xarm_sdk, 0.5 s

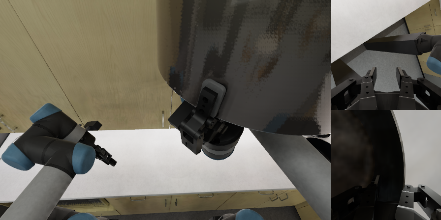R 62 -39 974, -28 29 92, -63 67 -40, 17. L 224 225 448, -20 -56 -80, -40 -70 59, 36. Camera -61 19 1074, 67 -3 -75, -2 -100 2
right.set_servo_cartesian([61.9, -39.0, 973.8, -23.6, -0.2, 43.5])
right.set_gripper_position(170)
left.set_servo_cartesian([224.5, 224.8, 448.1, 143.6, -5.0, -26.4])
left.set_gripper_position(362)

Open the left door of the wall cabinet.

right.set_servo_cartesian([72.1, -34.0, 968.2, -26.2, 0.0, 30.7])
right.set_gripper_position(0)
left.set_servo_cartesian([247.1, 202.8, 446.7, 155.7, -10.1, -31.6])
